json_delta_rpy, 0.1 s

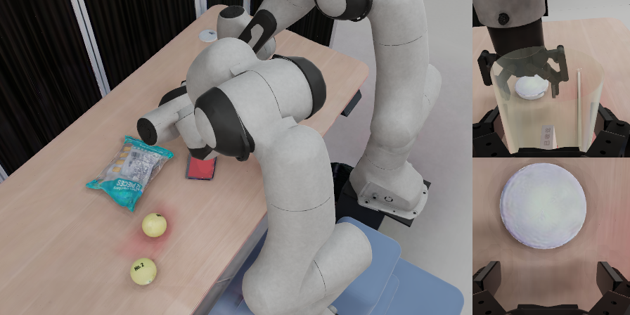R 525 -289 37, 0 0 -100, -100 3 0, 85. L 484 -147 154, 1 -88 -47, -100 2 -6, 72. Camera -83 614 1135, 33 -50 -80, -84 -55 0

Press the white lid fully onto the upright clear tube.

{"right": {"position": {"x": -0.2, "y": -0.7, "z": -3.6}}, "left": {"position": {"x": 0.3, "y": -0.2, "z": -5.5}, "grip": 0.38}}
